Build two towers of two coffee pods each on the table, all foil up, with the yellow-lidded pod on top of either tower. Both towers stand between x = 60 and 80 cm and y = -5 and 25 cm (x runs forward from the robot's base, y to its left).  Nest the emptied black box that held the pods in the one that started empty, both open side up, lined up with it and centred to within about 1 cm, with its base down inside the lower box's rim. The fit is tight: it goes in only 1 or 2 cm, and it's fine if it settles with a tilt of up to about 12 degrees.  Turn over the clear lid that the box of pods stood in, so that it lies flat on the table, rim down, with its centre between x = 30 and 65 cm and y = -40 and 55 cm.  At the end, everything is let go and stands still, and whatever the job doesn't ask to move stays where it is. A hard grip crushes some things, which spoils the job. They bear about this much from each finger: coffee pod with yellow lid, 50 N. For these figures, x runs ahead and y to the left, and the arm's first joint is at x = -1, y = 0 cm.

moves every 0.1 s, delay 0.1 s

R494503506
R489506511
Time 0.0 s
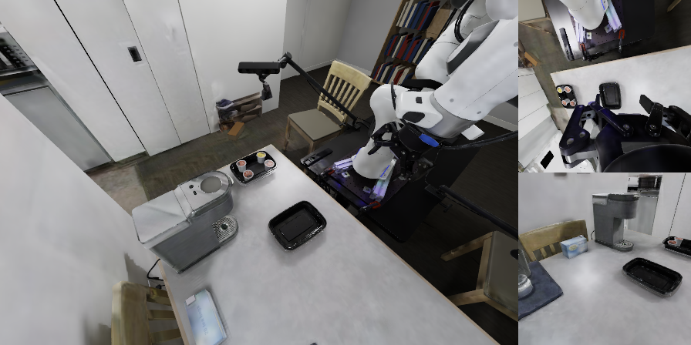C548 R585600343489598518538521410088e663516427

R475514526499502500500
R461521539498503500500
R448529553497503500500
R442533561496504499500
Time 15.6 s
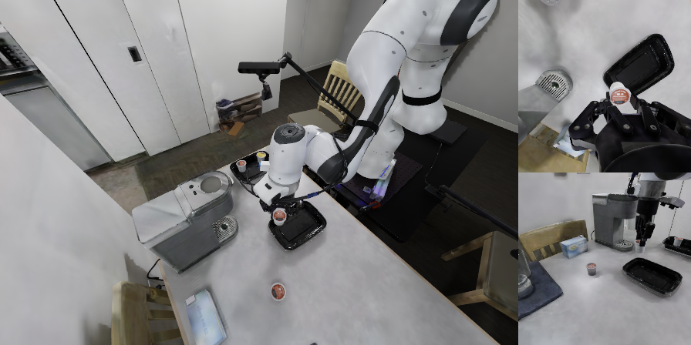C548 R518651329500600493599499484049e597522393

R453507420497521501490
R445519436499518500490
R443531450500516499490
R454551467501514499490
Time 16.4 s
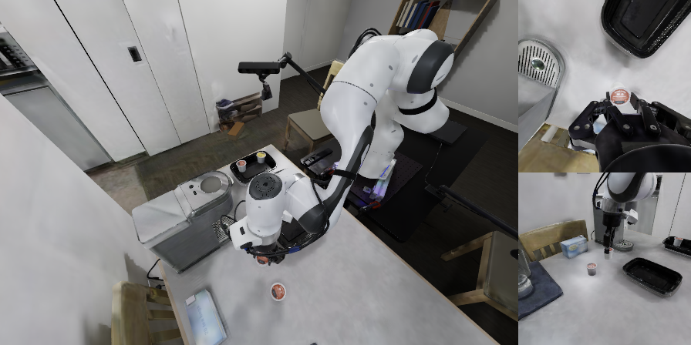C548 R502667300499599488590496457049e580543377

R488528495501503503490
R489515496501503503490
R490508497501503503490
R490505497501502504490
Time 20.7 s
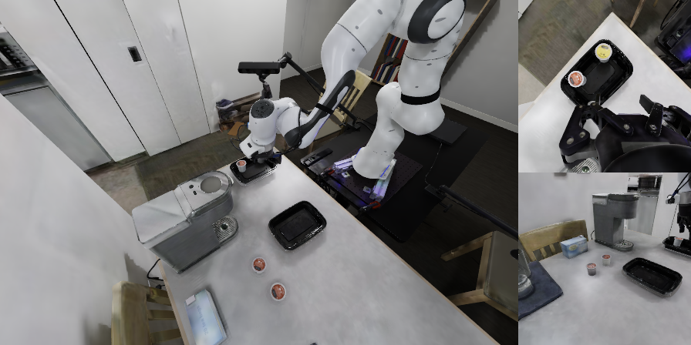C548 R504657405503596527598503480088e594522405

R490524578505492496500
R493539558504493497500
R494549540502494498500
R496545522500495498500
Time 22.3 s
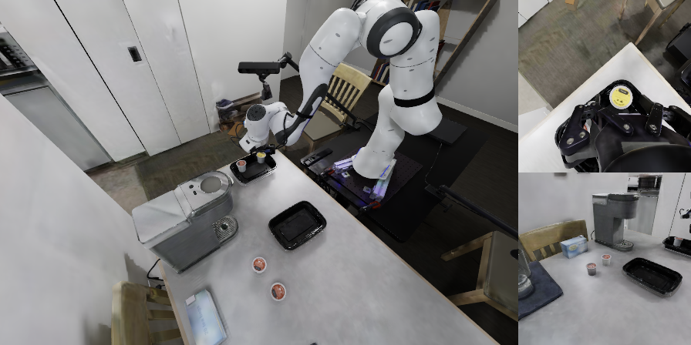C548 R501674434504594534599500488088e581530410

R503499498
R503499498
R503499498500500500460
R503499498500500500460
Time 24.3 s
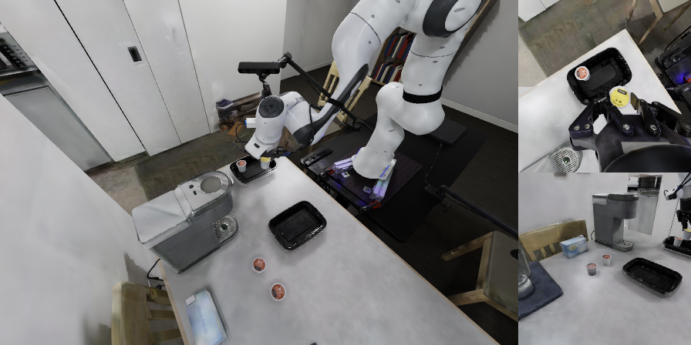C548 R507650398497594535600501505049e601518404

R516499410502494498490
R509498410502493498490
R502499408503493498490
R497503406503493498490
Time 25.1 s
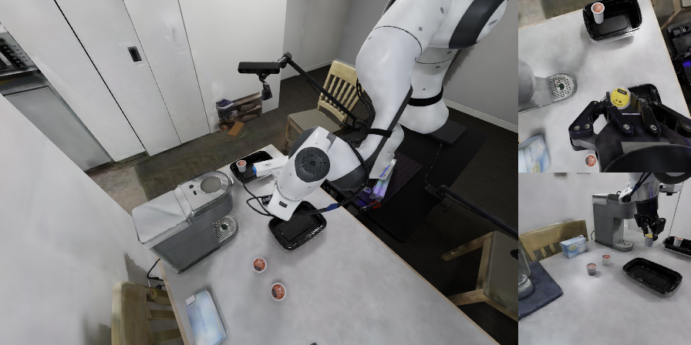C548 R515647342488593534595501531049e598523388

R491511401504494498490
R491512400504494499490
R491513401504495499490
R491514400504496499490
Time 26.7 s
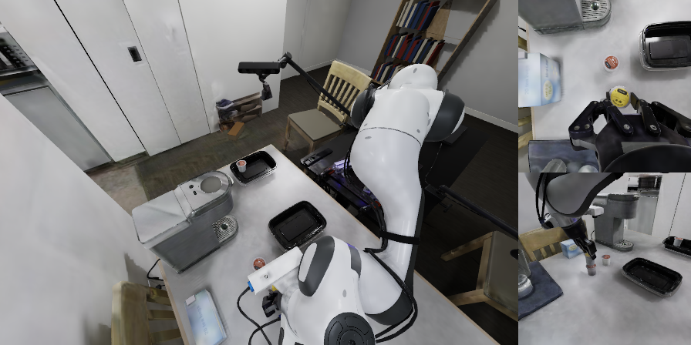C548 R514662280482593533588500547049e585563355

R500509499503501499490
R498506498
R496501498
R497498498
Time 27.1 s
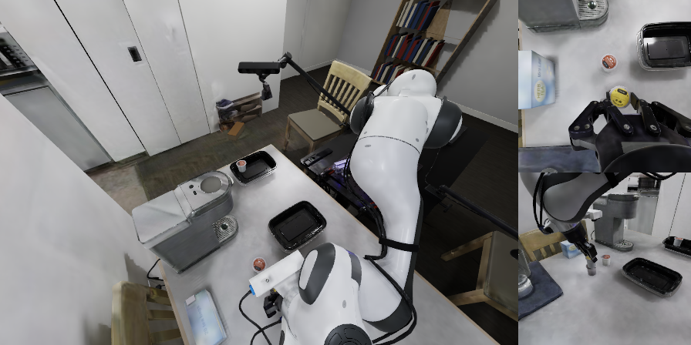C548 R514665280483591537588497547049e586566353

R499499499
R500499500
R502499500
R502499501
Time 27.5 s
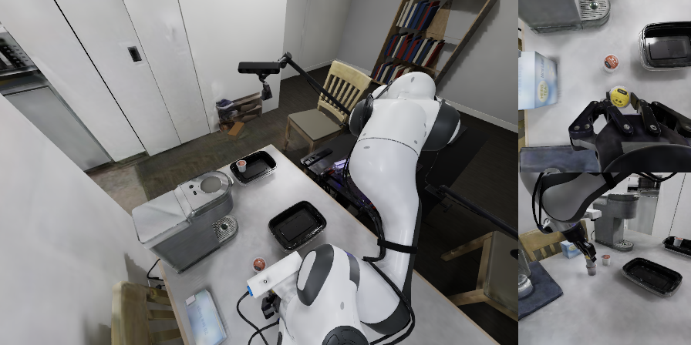C548 R513665280483592537588498547049e585568352

R503499501
R503499501
R502499501
R501499501
R501499501
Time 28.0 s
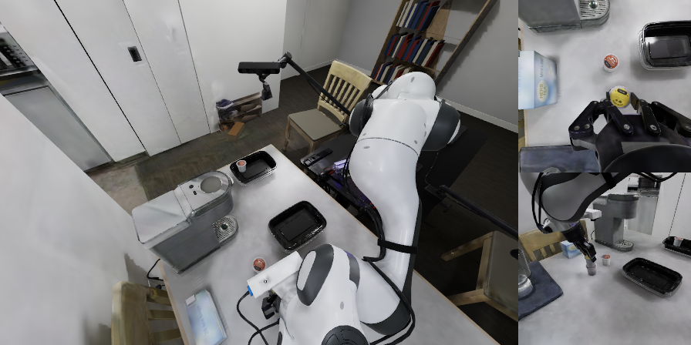C548 R514665280484592536589497546049e585568352

R501499501
R501499501500500500540
R501499501500500500540
R501499501500500500540
R501499502500500500532
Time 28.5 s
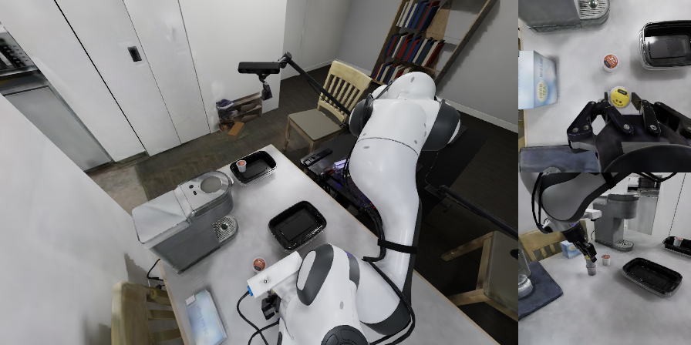C548 R514665280484592536589497546061e585568352

R500490503500500500523
R500481504500500500514
R501468519499500500506
R501459534
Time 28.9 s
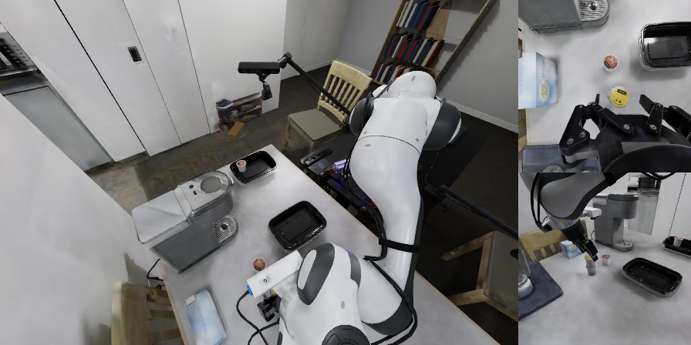C548 R513662280484592536589498546088e586565354

R503466562497500498500
R504476582495499498500
R508489597493499497500
R518502608494498495500
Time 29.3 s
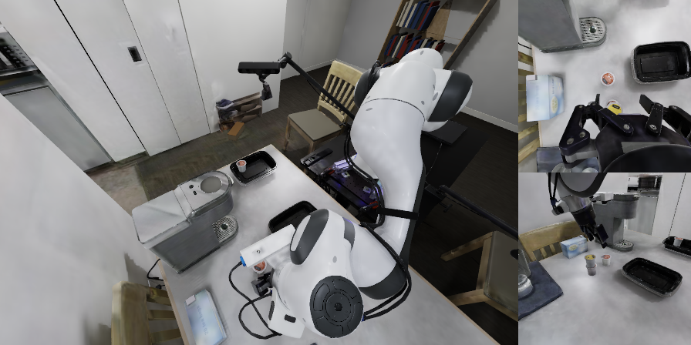C548 R508650293483593533589500545088e586550363

R531517615495498493500
R539527617496497492500
R537528613495496493500
R527520605493496495500
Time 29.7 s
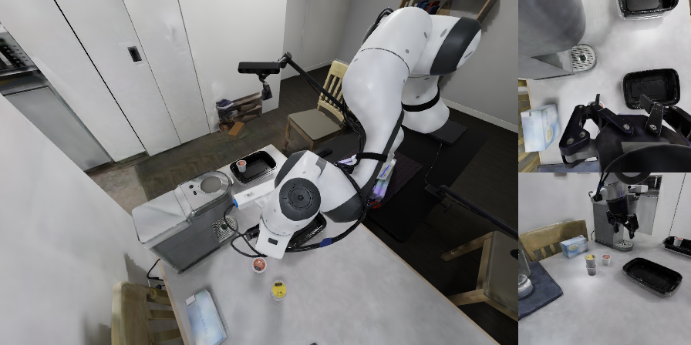C548 R506649324488595528590498544088e589532382

R509505595490497497500
R495496589489497499500
R483492584488498499500
R476493580489497500500
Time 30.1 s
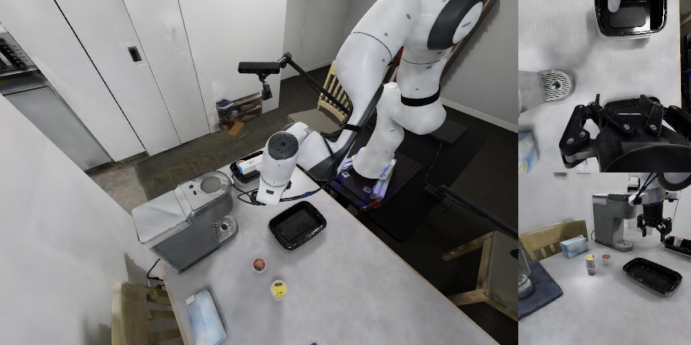C548 R508654357495598522589495544088e594523396

R468495576489497500500
R461497572490497500500
R455498569490497500500
R449499567491497500500
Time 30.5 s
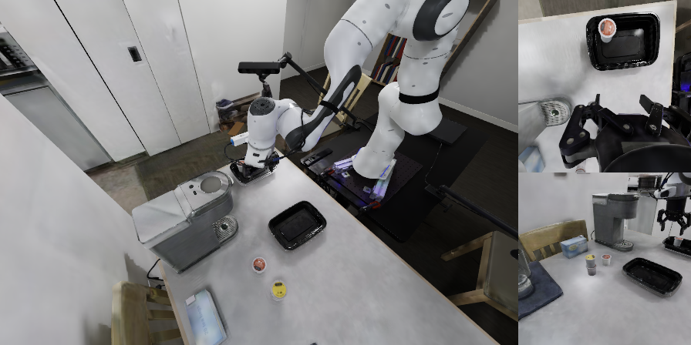C548 R500653385499599512590495544088e594521406

R443502565492497501500
R439507565492497500500
R445526554493497499500
R452542543494497498500
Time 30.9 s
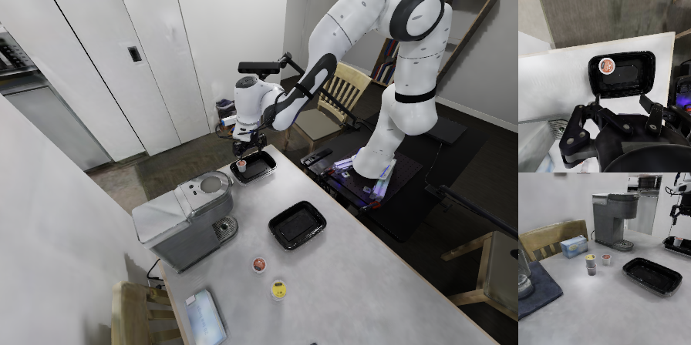C548 R488652409499600505589499545088e589524413

R464556523496498498500
R472563507497498499500
R477554495497498501500
R479543492498498502500
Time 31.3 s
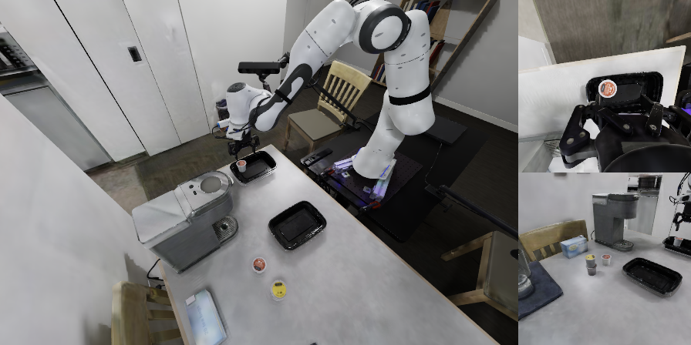C548 R482665419503600501589497545088e579533419

R481525493499498503500
R481512494499498503500
R482504494500498504500
R483502494500497504500
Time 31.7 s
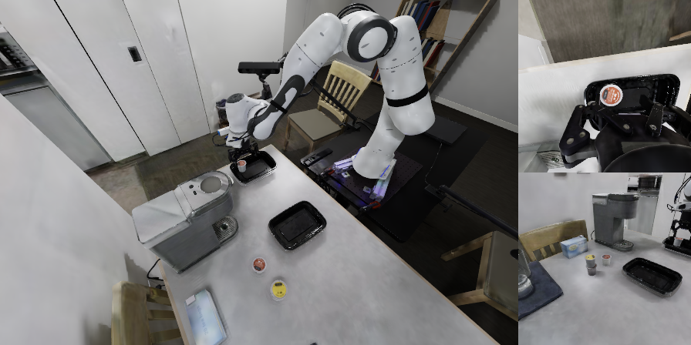C548 R481673419504600500589497545088e574538420

R485502494500497503500
R486503494500498503500
R488504495500498503500
R491504496
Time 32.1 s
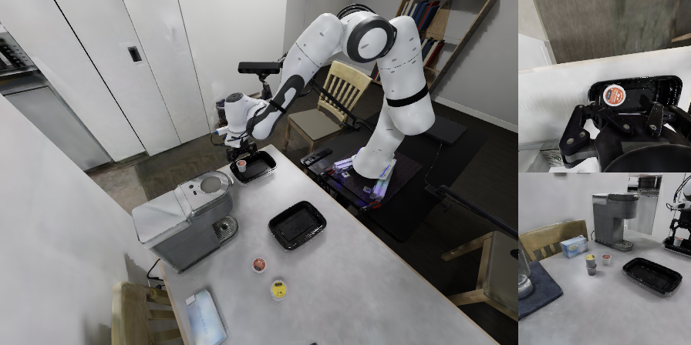C548 R479673418502600500589498546088e574538420

R495504498
R498502500
hold
hold
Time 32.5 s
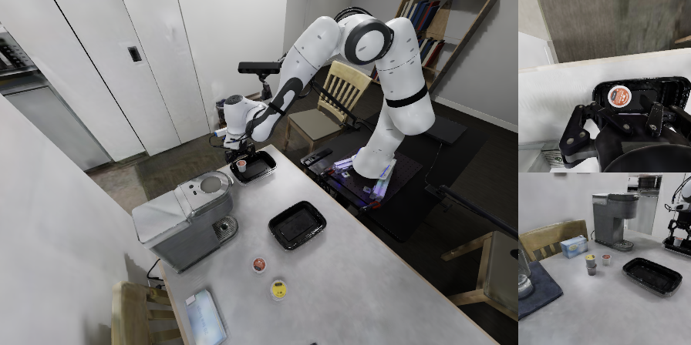C548 R477674417500600500588500547088e572540420

R501498501
R501498501
R502499501
R502499501
R502499501
R502499501
R502499500
R502499500
R502499499
R502499500
R502499500500500500460
R502499500500500499460
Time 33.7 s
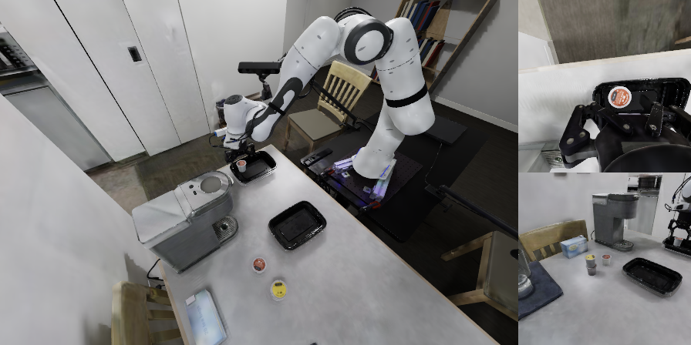C548 R477674417500600500588500547087e572540420

R502499500500500499460
R502499500500500499460
R502499500500500499460
R502499500500500499460
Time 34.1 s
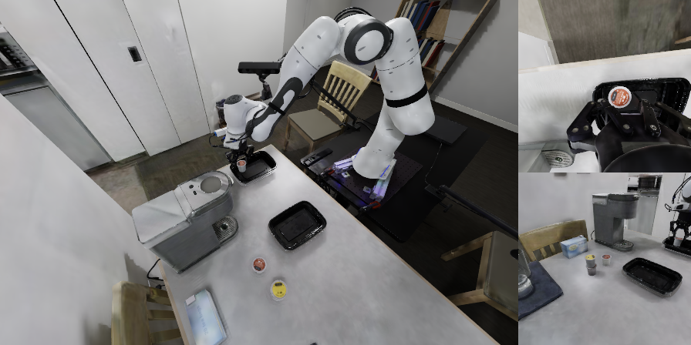C548 R477674417500600500588500547053e572540420

R503491500500500499460
R505482500500500499460
R509461498500502499460
R514443497
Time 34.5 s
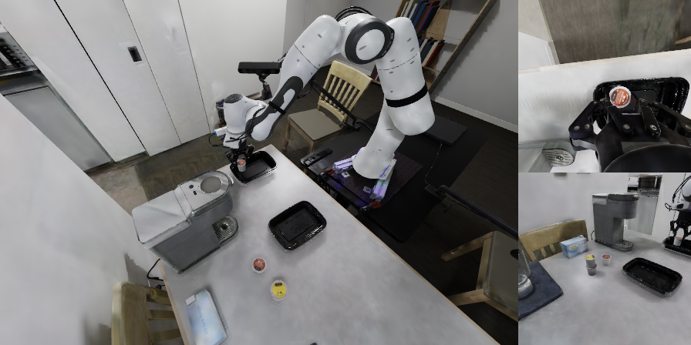C548 R476672417500600500588500547049e574538420

R525435483500506499490
R535435470500509499490
R548453448500513499490
R557471433501516499490
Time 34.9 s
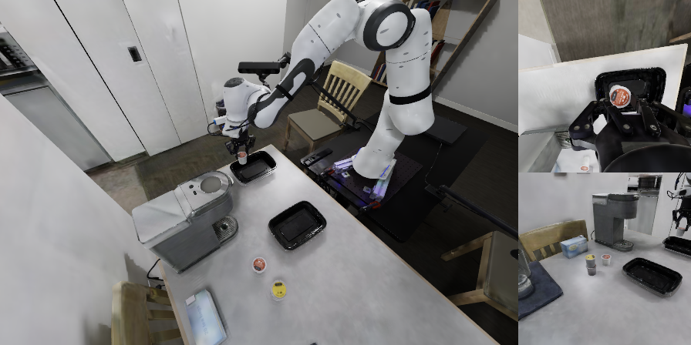C548 R480655413500600501590500543049e582530417

R563487423501519499490
R564496420501520499490
R560498422501522501490
R555497424501523502490
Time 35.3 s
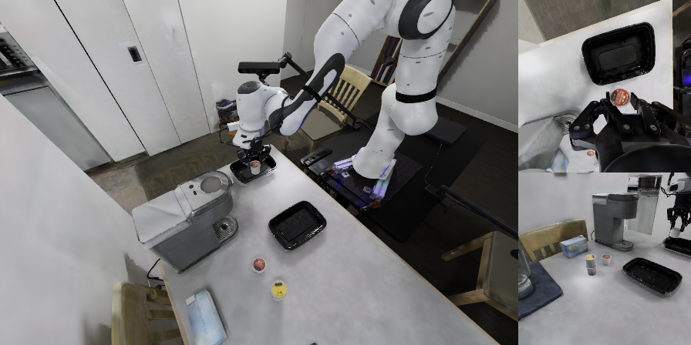C548 R497651390503600503596497528049e593522410

R550496424501524503490
R545496423501524503490
R534496419501524504490
R525496415501524504490
